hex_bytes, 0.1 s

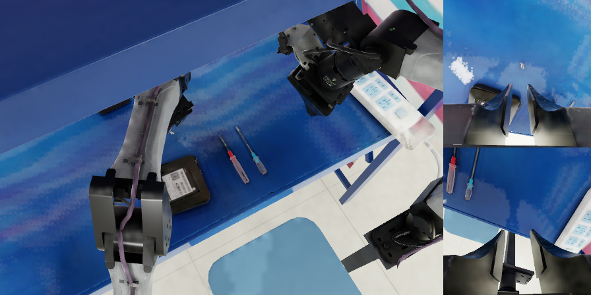R 185 694 415, -33 91 24, 60 1 80, 39. L -112 778 410, -24 94 24, 75 3 66, 23. Camera 841, 0 91 42, 100 0 0

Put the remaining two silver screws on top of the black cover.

8008008008008008008A37FA80C827800800800B9D
